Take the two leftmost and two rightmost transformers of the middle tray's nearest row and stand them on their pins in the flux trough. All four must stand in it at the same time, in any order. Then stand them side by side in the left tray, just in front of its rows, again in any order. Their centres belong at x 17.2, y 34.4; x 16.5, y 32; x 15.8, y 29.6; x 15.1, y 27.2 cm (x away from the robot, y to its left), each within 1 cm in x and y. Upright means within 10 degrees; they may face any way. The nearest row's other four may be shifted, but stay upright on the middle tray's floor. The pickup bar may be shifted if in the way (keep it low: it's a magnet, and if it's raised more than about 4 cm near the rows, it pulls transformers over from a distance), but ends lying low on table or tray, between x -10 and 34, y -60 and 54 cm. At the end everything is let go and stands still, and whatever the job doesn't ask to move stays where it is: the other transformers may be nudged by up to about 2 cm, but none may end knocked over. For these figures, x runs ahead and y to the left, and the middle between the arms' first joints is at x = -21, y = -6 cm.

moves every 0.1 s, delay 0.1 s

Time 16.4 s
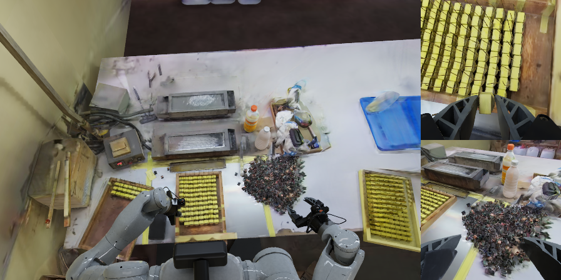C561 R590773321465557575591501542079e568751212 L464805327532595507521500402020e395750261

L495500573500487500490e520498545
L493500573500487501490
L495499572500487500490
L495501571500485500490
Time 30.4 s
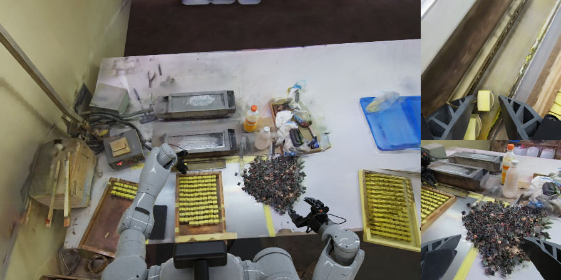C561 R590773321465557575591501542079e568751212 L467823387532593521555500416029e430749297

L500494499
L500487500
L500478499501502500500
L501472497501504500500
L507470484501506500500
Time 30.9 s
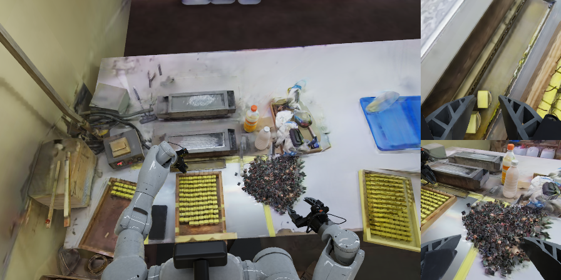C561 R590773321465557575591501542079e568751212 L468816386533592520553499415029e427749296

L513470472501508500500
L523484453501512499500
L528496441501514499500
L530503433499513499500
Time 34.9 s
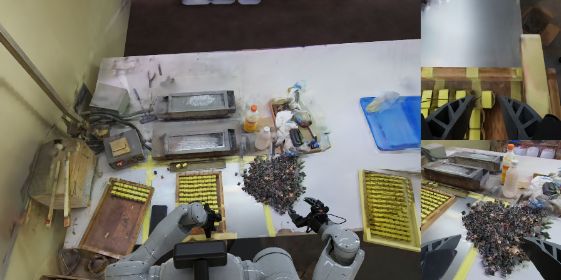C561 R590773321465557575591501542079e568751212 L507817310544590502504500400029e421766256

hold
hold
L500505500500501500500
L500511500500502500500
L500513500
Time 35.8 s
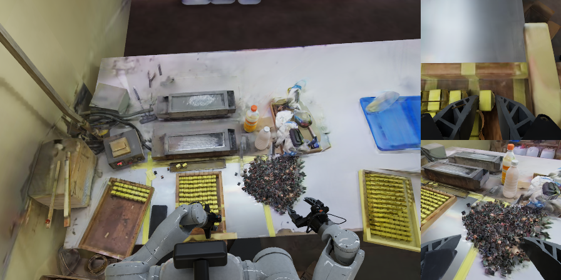C561 R590773321465557575591501542079e568751212 L507822310544590501502500400020e422767254

L500498500500500500491
L500492500500500500491
L501485501
L501479502
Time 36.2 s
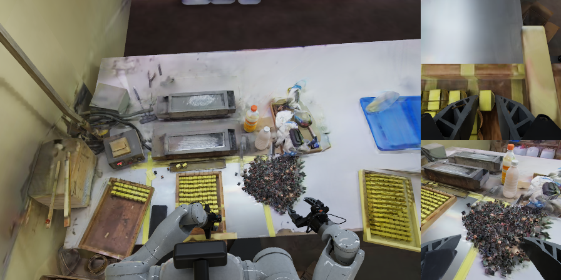C561 R590773321465557575591501542079e568751212 L507820310544590500502499400020e422766255

L500475501
L500481501
L501489502
L500496501
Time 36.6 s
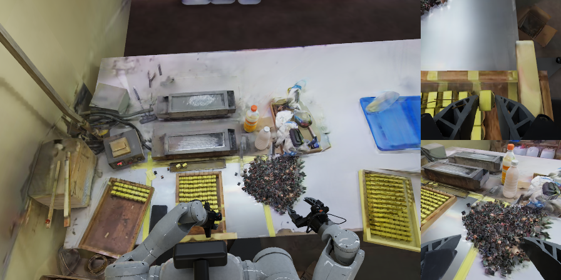C561 R590773321465557575591501542079e568751212 L508813310544590500502499400020e421766258

L500498501
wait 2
L499492502501499500490
L498486504501498500490
L493483521501494500490
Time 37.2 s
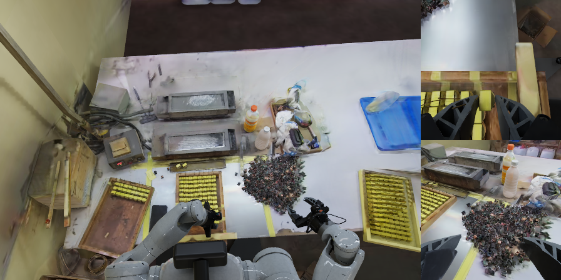C561 R590773321465557575591501542079e568751212 L507811310544590501503499400020e420765259

L487482537501491500490
L481488554501488500490
L478495562500486500490
L476499566500486500490
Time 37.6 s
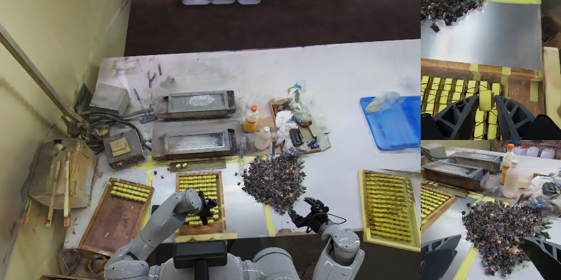C561 R590773321465557575591501542079e568751212 L500806329543590508519499402020e420764267

L476499566501487500490
L475498566501487501490e505490530
L476498565500488500490e506488532
L475498566501488500490
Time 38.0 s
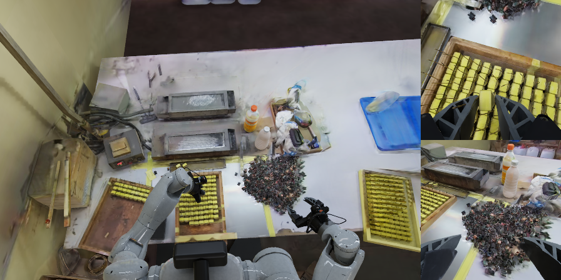C561 R590773321465557575591501542079e568751212 L490806351541590515534500406020e423761276

L476498565501487500490
L478501561500487500490
L479505557500487500490
L484511541500492500490
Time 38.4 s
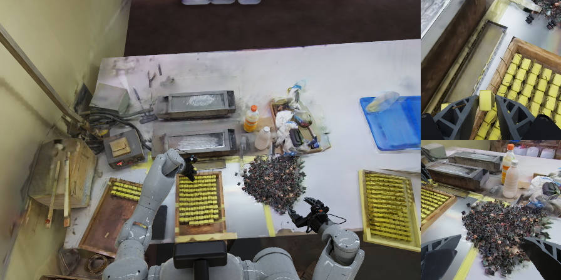C561 R590773321465557575591501542079e568751212 L479807379537590523552501415020e429756288

L490515527
L495514515
L497510508
L499505504
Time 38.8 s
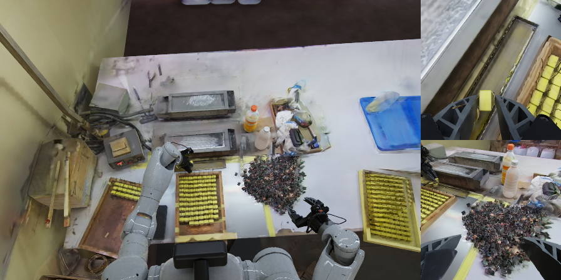C561 R590773321465557575591501542079e568751212 L476813386537590524554500416020e432753294

L499503503
L500500503
hold
L501499502
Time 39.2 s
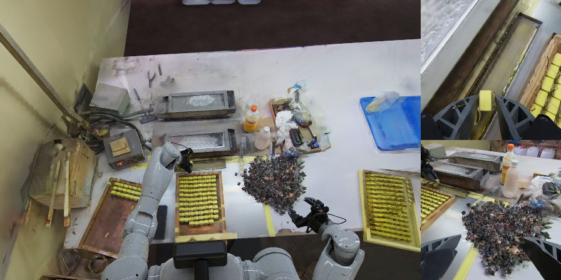C561 R590773321465557575591501542079e568751212 L475814387537590524554500416019e433752294

L500499501
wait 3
L500510501
L501521501
L502522499
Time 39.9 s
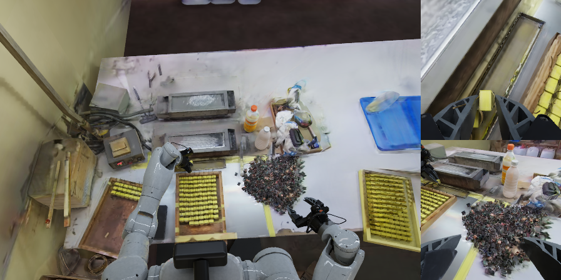C561 R590773321465557575591501542079e568751212 L475816388537590525554501416019e434752294

L501517498
L500511499
L501508499
L501504500499500500514
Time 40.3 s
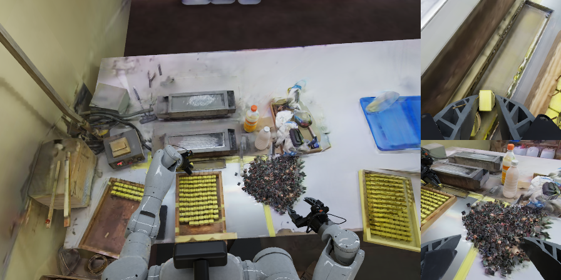C561 R590773321465557575591501542079e568751212 L475822387537590524554501416019e436752295

L501502500499500500510
L501500501500500500506
hold
hold
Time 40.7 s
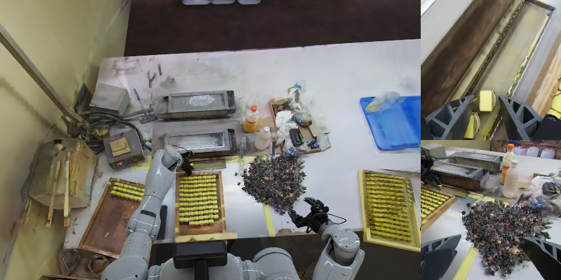C561 R590773321465557575591501542079e568751212 L475823387536590524555500416029e436752295

hold
L501494500
L500488500
L500479499501502500500
L500474497500503500500
L504471485500505500500
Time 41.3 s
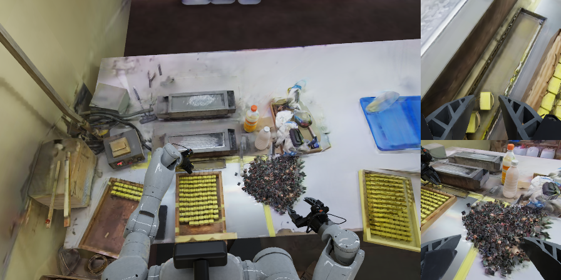C561 R590773321465557575591501542079e568751212 L476816387538590523553499416029e434752294

L507469475501507501500
L513482456501511501500
L517493442501515500500
L519501433500514500500
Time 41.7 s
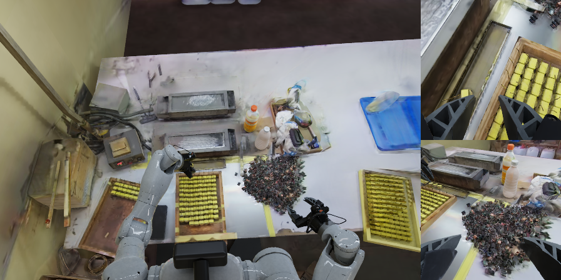C561 R590773321465557575591501542079e568751212 L481806371541590518540500408029e426756286

L520502433500512501500
L521502432500512501500
L520501432500512500500
L520502432499512500500
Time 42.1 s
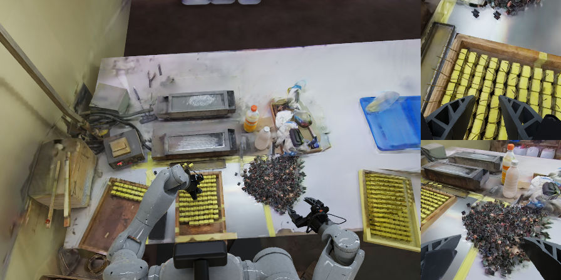C561 R590773321465557575591501542079e568751212 L489806348542590512526501404029e420761275

L520502432499512500500e482501477
L519507436500512500500e484500479
L516514440500512501500
L512520457499508500500
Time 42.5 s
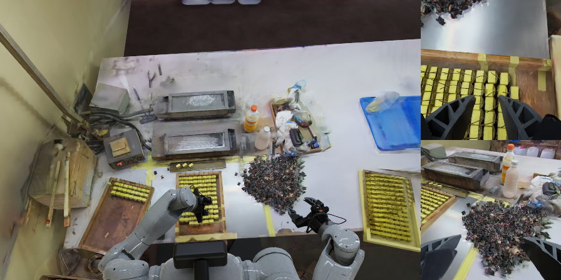C561 R590773321465557575591501542079e568751212 L498808323544590506511501401029e415762265

L507523473499503500500
L503519485
L503514489
L501509495
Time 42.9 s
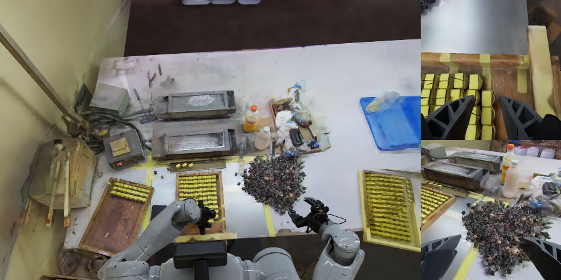C561 R590773321465557575591501542079e568751212 L501815314544590503506501400029e415764258

L500507496
L500504498
L500502498
L501501499e503502496
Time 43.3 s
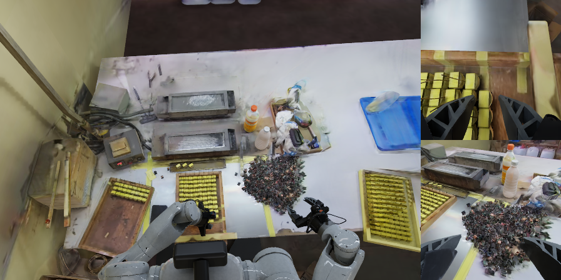C561 R590773321465557575591501542079e568751212 L501817313544590503506500400029e415764257

hold
hold
hold
hold
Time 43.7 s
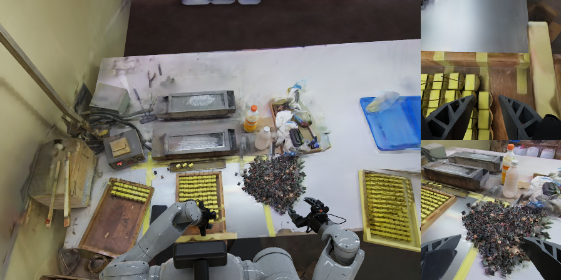C561 R590773321465557575591501542079e568751212 L501817313544590503506500400029e416764255

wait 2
L500503495
L500507491
L499508492
L498508495
L498505490
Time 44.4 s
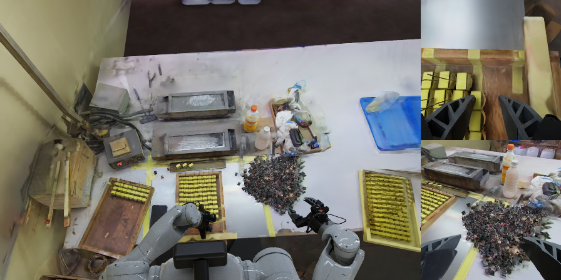C561 R590773321465557575591501542079e568751212 L502819310544590503506500400029e416765253

L498504482
L499499484e501501486
L500494491e504502493
L501493504
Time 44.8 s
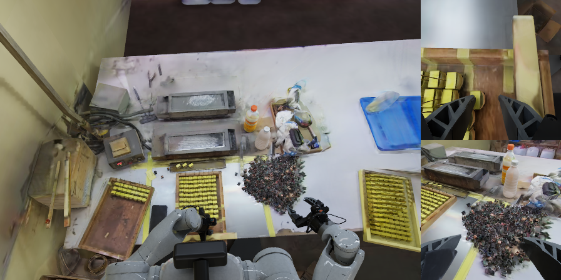C561 R590773321465557575591501542079e568751212 L502819306543590502506500400029e417765250

L501494515
L499496514
L499498507
L500499503
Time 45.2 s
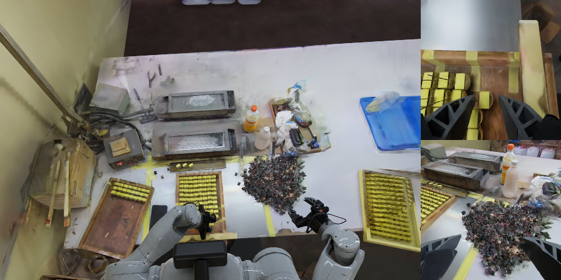C561 R590773321465557575591501542079e568751212 L501817309544590503506500400029e417765252

hold
hold
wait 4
L500505500
L499510500
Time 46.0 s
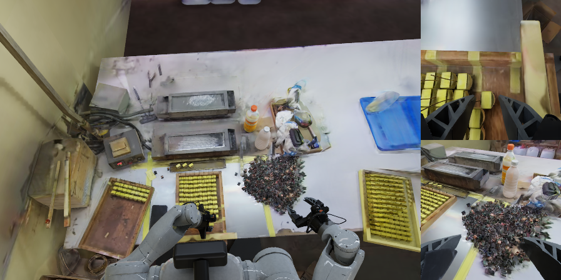C561 R590773321465557575591501542079e568751212 L502818310544590503506500400029e418765252

L499514499
L499514498
L500508498499500500480
L500502498499500500480
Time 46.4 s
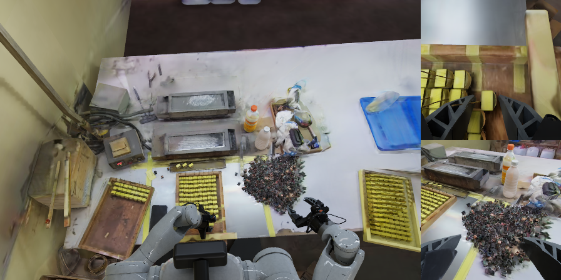C561 R590773321465557575591501542079e568751212 L501822310544590503506500400025e418765251

L500499499500500500490
L500499500500500500490
L500493500500500500490
L500486500
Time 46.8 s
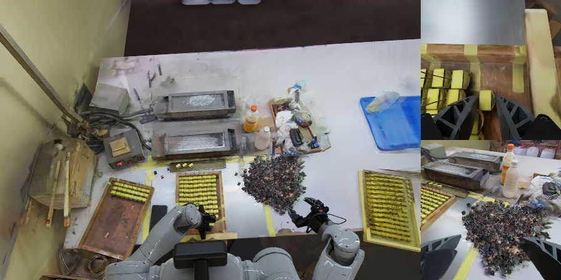C561 R590773321465557575591501542079e568751212 L501821310544590502506499400020e418765252

L500479501
L500476500e497498505
L500483500e498499503
L500490501
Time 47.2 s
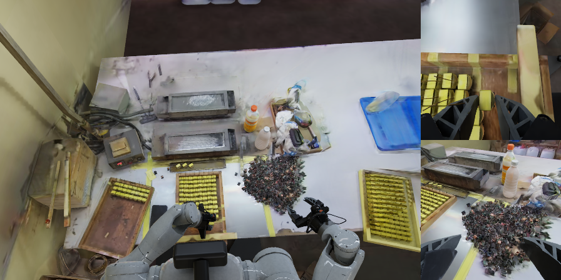C561 R590773321465557575591501542079e568751212 L502813310544590502505499400020e417765253

L499496501
L499498501
hold
hold
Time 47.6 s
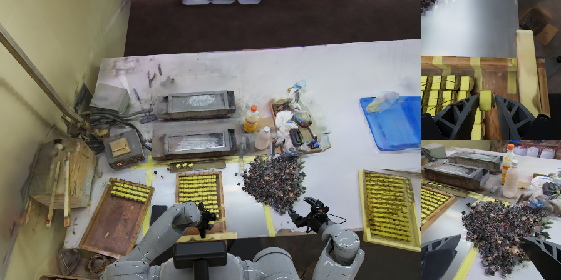C561 R590773321465557575591501542079e568751212 L501812310544590502505500400020e417765254

L499492503501498500490
L498485506501497500490
L495482527500493500490
L492483547500488500490
L489490564501487500490
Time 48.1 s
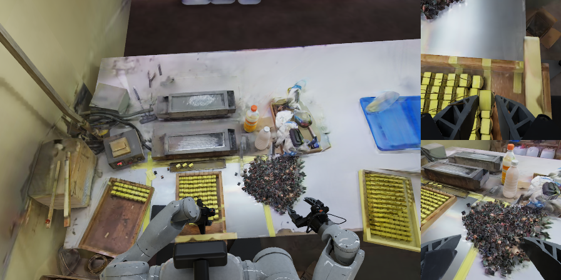C561 R590773321465557575591501542079e568751212 L500807317544590505513499401020e418764258

L488497569501487500490
L486500573501486500490
L486499572500487500490e515491537
L486499572500487500490e516488540
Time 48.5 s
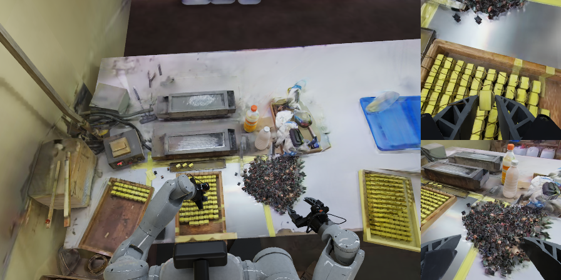C561 R590773321465557575591501542079e568751212 L493805347542590514533499406020e425762273

L485499574501487501490
L487501571500486500490
L487502569500484500490
L490510552500490500490
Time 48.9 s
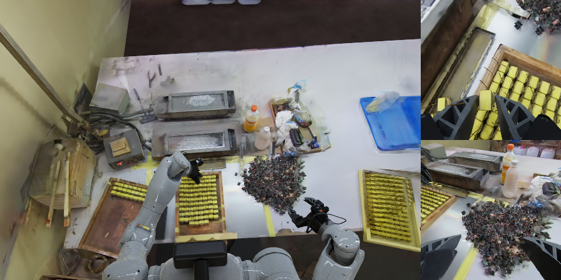C561 R590773321465557575591501542079e568751212 L486806377537590523552501415020e432757287

L493517536499497500490
L495518519
L497513510
L500509504e510500500
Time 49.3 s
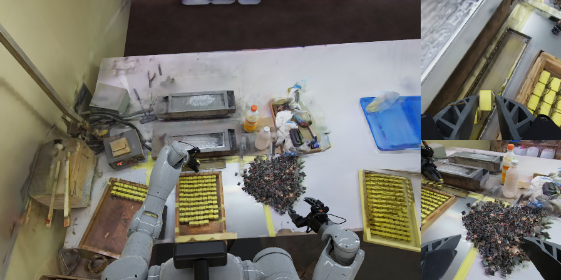C561 R590773321465557575591501542079e568751212 L484812387537590524554500416020e438752295

L500505502e509501499
L502503500
L500503499
L500502499
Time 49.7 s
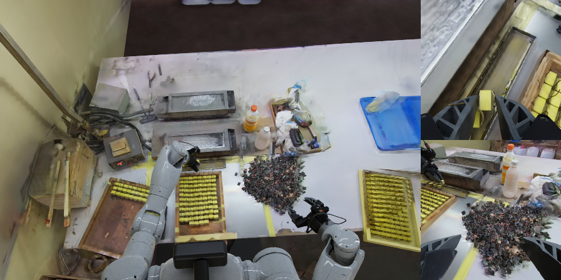C561 R590773321465557575591501542079e568751212 L484813388537590524554500416020e441752295

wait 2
L500512500
L501522500
L501522497
L501517497
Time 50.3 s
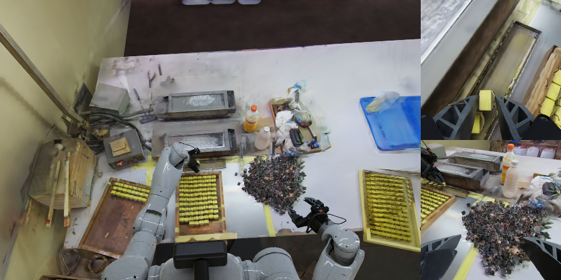C561 R590773321465557575591501542079e568751212 L484819388537590524554500416020e442752295

L501512499
L501508499
L500503500500500500514
L500500501501500500512
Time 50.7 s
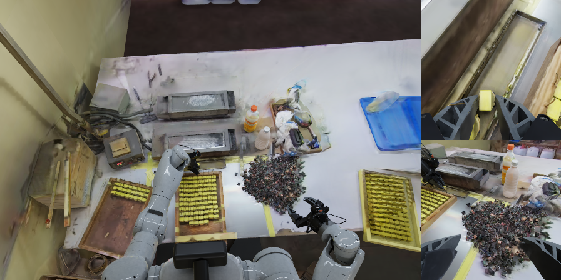C561 R590773321465557575591501542079e568751212 L484823387537590524554500416021e443752295

L500500501501500500508
hold
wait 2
L500494500
L500488500
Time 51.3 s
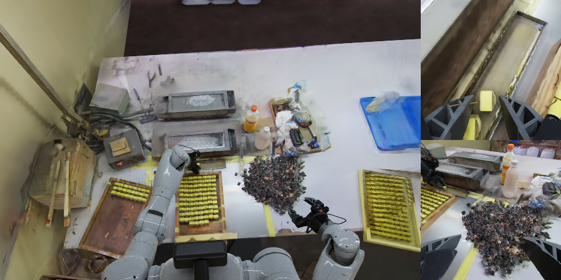C561 R590773321465557575591501542079e568751212 L484822388537590524554500416030e443752295

L498480500499500501500
L497475499498500502500
L485476501499500504500
L473481501499500505500
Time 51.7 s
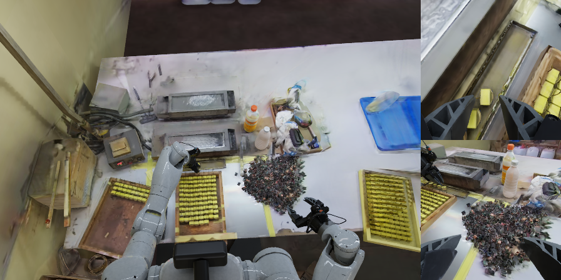C561 R590773321465557575591501542079e568751212 L482813387535591522555499416030e439752296

L456493499498500506500
L447499497497500506500
L452501497497500506500
L465500499498500505500
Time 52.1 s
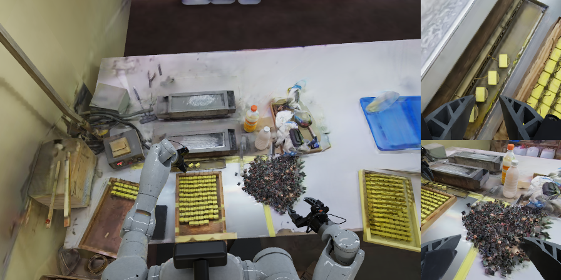C561 R590773321465557575591501542079e568751212 L465812385529594518555499417030e431751296

L479499499
L485500499
L491500499
L494501499499500501500
